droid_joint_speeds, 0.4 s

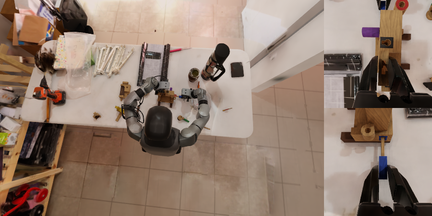R joints -68 -42 67 59 33 -19 70, 320 -127 34, 0 63 -77, 100 -2 -2, 14. L joints -81 38 -58 16 -18 42 -67, 324 19 103, -2 -51 -86, -100 2 1, 14. Camera -8 -13 1044, 21 3 -98, 12 -99 -1

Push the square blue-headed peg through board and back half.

[-0.01, -0.01, 0.01, -0.10, 0.00, 0.08, -0.05, 1.00, 0.00, 0.00, 0.00, 0.00, 0.00, 0.00, 0.00, 1.00]
